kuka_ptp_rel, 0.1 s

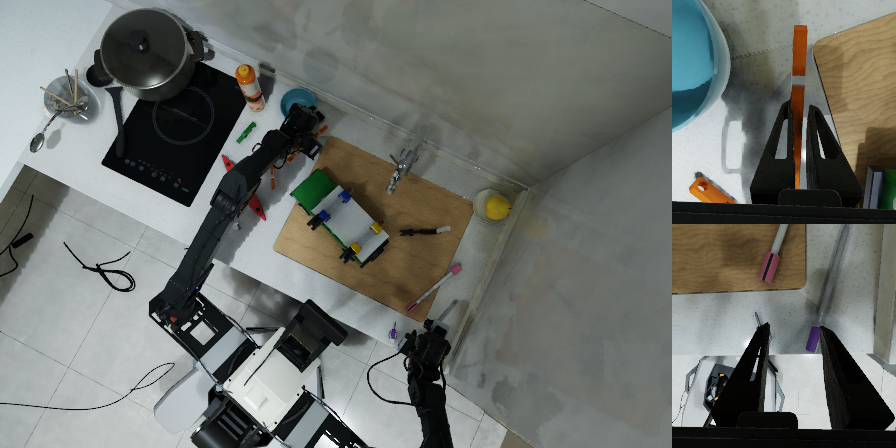R joints 30 70 -53 17 -17 9, 318 -225 146, 43 15 -89, 20 -98 -6, 34. L joints 6 118 -119 31 -6 9, 562 368 61, 48 -3 -87, -11 -99 -3, 8. Camera 237 8 1458, 12 10 -99, 65 -76 1

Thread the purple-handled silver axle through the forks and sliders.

R: PTP_REL {A1 -2.31, A2 3.15, A3 -3.18, A4 3.18, A5 1.85, A6 0.68}
R: GRIP(31.9)
L: PTP_REL {A1 0.06, A2 0.05, A3 0.19, A4 -0.26, A5 -0.07, A6 0.03}
L: GRIP(0.0)
